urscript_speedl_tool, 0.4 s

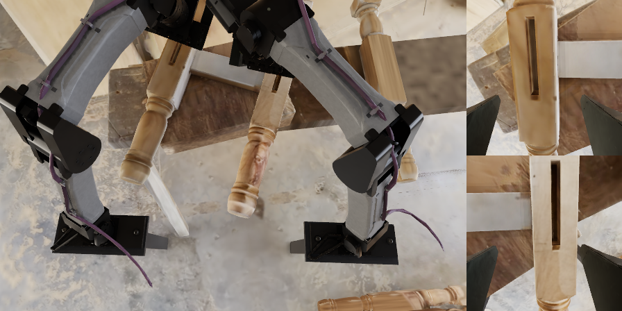R 77 582 397, 25 80 54, 95 -9 -30, 87. L -117 576 465, 6 83 55, 94 14 -31, 87. Camera 815, 1 95 30, 100 -1 0

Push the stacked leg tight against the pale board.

halt
